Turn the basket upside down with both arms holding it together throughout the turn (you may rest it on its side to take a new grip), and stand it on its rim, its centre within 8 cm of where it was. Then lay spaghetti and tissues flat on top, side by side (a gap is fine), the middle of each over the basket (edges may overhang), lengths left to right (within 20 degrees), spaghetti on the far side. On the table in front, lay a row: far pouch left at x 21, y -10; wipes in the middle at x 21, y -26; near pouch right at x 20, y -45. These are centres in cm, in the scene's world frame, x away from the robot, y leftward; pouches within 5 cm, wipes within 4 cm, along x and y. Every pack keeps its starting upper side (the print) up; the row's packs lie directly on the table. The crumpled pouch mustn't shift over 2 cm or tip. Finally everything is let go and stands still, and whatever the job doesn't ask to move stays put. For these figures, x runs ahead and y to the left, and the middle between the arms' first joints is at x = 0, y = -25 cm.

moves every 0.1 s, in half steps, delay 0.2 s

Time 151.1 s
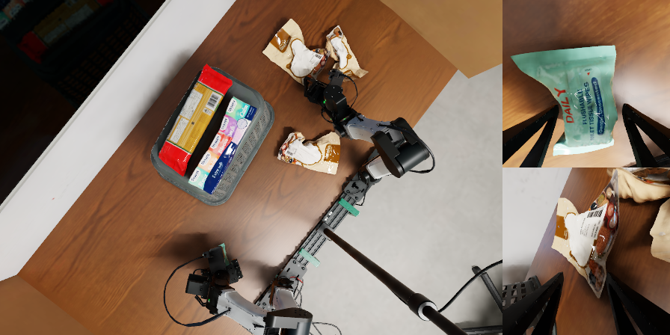C588 R555812335464556574578562492055 L478822171498599516595497532061

R474518494497520497500 L500504504500502500460
R486516497497516497500 L486482507500502504460
R499514502499512497500 L472460511503502510460
R507514503499510497500 L467432508503496510490
R506516500497506497500 L458406507503490514490
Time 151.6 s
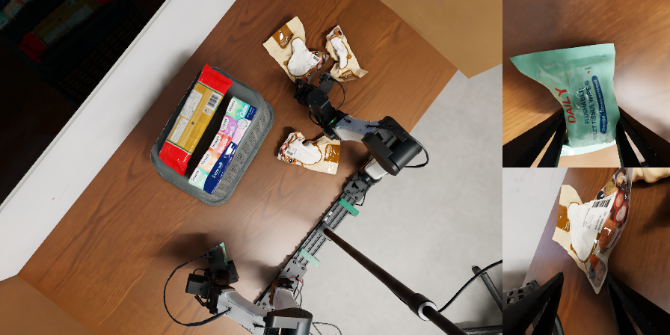C588 R550813334471557577578561485055 L478821170499599515595496532054

R503516499 L455400506502486516490
R501516498 L461400502501480513490
R501516498 L465400497500476511490
R501516498 L467404496502474512490
R501516498 L473410492502470512490
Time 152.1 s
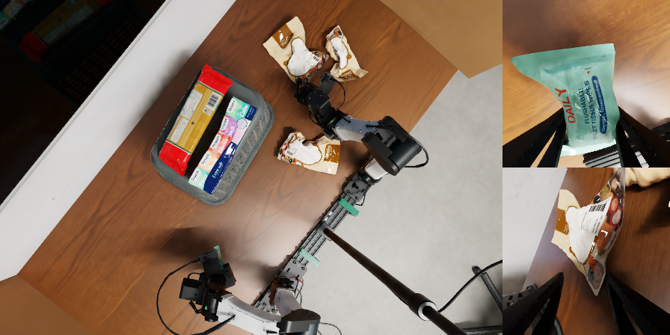C588 R550813334472557578577561483055 L475805171497599515592497539054

R501514498 L480422490501470509490
R501508498 L485432490502474507490
L484442492501476509490
L483452493501482509490
L487456495501486509490
